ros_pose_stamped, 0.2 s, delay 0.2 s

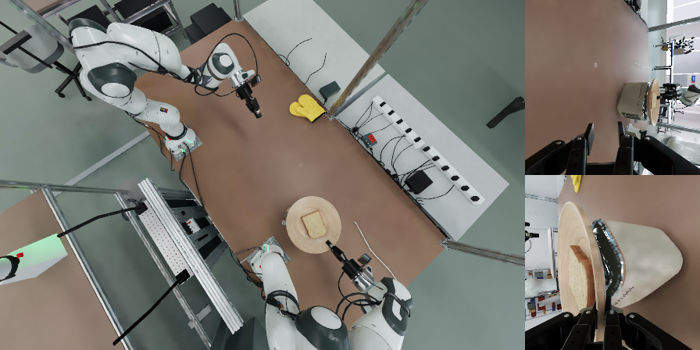R 306 -596 214, 1 85 -53, -1 -53 -85, 10. L 441 197 292, -1 -85 -52, -1 -52 85, 36. Camera 160 -191 1094, 11 13 -99, 79 -62 1
right_pose: {position: {x: 0.3063, y: -0.5962, z: 0.2144}, orientation: {x: -0.875, y: 0.009, z: -0.002, w: 0.484}}
right_gripper: {position: 0.0097}
left_pose: {position: {x: 0.4408, y: 0.1967, z: 0.2917}, orientation: {x: 0.872, y: -0.008, z: -0.001, w: 0.489}}
left_gripper: {position: 0.0355}

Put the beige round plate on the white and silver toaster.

right_pose: {position: {x: 0.3109, y: -0.5953, z: 0.2072}, orientation: {x: -0.875, y: -0.003, z: -0.006, w: 0.484}}
right_gripper: {position: 0.0002}
left_pose: {position: {x: 0.4408, y: 0.1965, z: 0.2917}, orientation: {x: 0.872, y: -0.008, z: -0.002, w: 0.489}}
left_gripper: {position: 0.0351}
